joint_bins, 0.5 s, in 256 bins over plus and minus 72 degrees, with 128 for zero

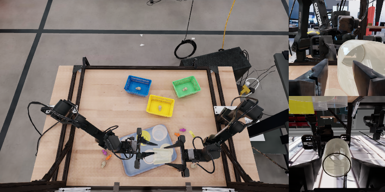R joints 48 104 35 75 47 -3, -225 -92 195, -2 100 8, -100 -2 1, 62. L joints -29 115 55 64 -27 1, -194 -36 200, -5 -100 6, -100 5 1, 26. Camera -302 16 1030, 41 0 -91, 0 -100 1

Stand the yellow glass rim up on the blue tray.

128 128 128 128 128 128 67 128 128 128 127 128 128 0
